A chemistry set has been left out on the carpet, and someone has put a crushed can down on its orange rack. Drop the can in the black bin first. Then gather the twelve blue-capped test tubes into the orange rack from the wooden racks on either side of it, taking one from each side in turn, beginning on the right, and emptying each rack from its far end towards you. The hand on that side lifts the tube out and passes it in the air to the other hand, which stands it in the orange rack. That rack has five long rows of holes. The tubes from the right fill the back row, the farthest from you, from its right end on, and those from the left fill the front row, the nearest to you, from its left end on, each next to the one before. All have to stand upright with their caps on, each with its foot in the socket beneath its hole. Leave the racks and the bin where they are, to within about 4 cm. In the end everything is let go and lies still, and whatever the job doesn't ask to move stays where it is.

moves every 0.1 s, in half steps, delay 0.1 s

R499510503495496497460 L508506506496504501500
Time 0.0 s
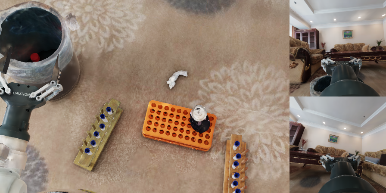C568 R594654299531470590592487464102e537666147 L443665349516483597599504484101e415668185

R496522508491492497460 L518514509493506504500
R496546512483486493460e583470477 L535524518488514508500e421500541
R492564515475482489460e600462477 L551534525484520509500e394500561
R493548511482486491464 L542522518491516509500
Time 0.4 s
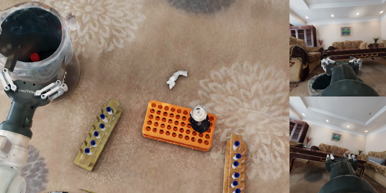C568 R593660301523476594594481472056e546663145 L448669352523491597597506478101e408668189

R497546509483486493476 L540526518488514508500
R494556515478482491490 L548538524482518510500e446512560
R497550511480486490500 L541526522488516508500e451510556
R497550511482486491500 L540530520487516511500
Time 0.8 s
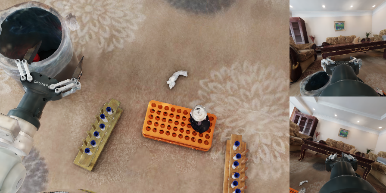C568 R592669303512487598595473485026e557659143 L456675356533502594594509467101e397670199

R494560515478482491500 L550540523480518511500
R500550513480486492500 L541526522486514509500
R498546513482486491500 L543526521488516508500
R492556515477482489500 L550540523482520510500
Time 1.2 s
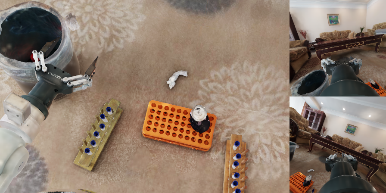C568 R591680306500501600594465501026e568656144 L466682361543515589589511455101e391674212

R498546513482486491500 L539528523486514509500
R498544513482486491500 L541530522488514508500
R494558515478482491500 L551540521484518509500
R496546512482484491500 L539534521486516509500
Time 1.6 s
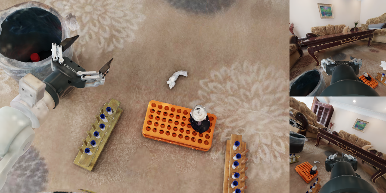C568 R589690308489516598590460517026e578654148 L475690365552528581582511444101e388677226

R497546511482486491500 L540534518487516511500e477498583
R494556515478484491500 L547546516483518512500e477494596
R496548514480484492500 L543540515487516511500
R497546511482484491500 L542544513487514511500
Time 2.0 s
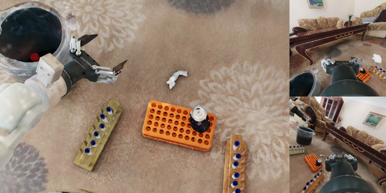C568 R588699310480529594586458531026e588652153 L483696368558539572575510434101e385678242

R496552512480484492500 L547552509485516511500
R498550513480486492500 L547548509487516511500e494484589
R496548514482486491500 L545552508487514511500e491478587
R496550514480484490500 L544556504487514513500
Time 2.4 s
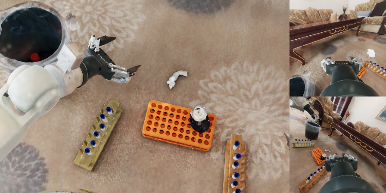C568 R587709312471543585578459547026e599650162 L494707370562551559565508425101e386677259

R496552512480484490500 L547558501487514513500
R498548513482484489500 L546556499487514513500e503470585
R496552512480484492500 L543560496489514512500e502464588
R499550515480484492500 L539560497490514514500
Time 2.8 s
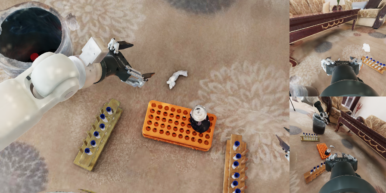C568 R586718314466555576570461560026e607649170 L504716369564559549558505419101e387674273

R501550515480484490500 L539562491489512512500
R501550515482484489500 L539558491491510511500
R499546515482484491500 L543562484491512511500e528484560
R497548516480486492500 L541558484493512511500
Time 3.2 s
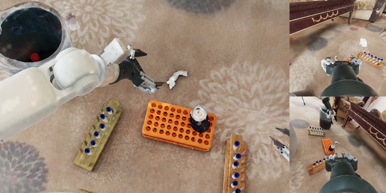C568 R585727316462568563559466573026e612652182 L512728368562568539550504414101e390670286

R497548518480486492500 L539558485493510511500
R496548518482486491500 L539562478493508511500e540494544
R497548518482486491500 L537560479493508511500
R497548516480484492500 L537560477495508510500
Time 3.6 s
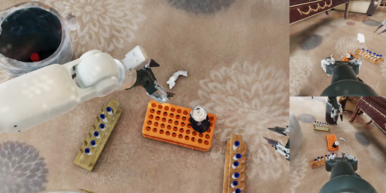C568 R584738319460579546547474584026e612659196 L522741363559574530543503410101e399669297

R499548515480484492500 L537560477495508510500
R497548518480486492500 L535560473495508510500e544500532
R495550516480484492500 L534560476495506510500
R495548516482484491500 L532558477497506509500
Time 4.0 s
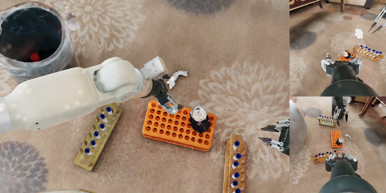C568 R584748321461587530536485592026e611664210 L529753358556579525538502407101e407670302

R499528511490492495500 L518536485497504505500
R500524506490494495500 L515530487497504505500e524484528
R501530504487492494500 L518532490497504505500e528480533
R493528511488490496500 L521534487498506507500
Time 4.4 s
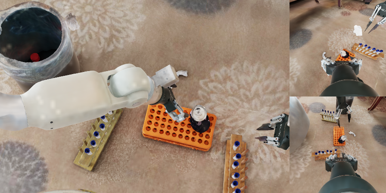C568 R584754323463591519528492596026e608666221 L534761354554582521535501406101e414670305

R498524507491492497500 L513530489497504505500
R500520506492494496500 L512524492
R501518502495496497500e504488526 L508518493499502503500e518482523
R499512504496496499500e508486525 L508516493e518476528
